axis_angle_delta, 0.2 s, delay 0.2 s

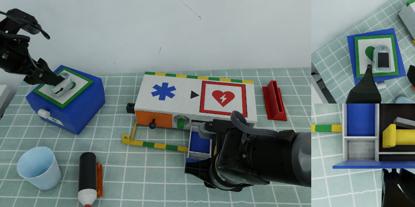R 257 -89 43, 34 -7 -94, -18 -98 1, 18. L 450 292 175, 39 -32 -87, -63 -78 1, 61. Camera 10 22 557, 66 3 -75, 0 -100 -4

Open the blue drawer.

right position: -0.6 0.0 0.0; rotation: 0.16 0.99 0.04 0.7; gripper: 0.0
left position: 0.0 0.0 0.0; gripper: 6.2
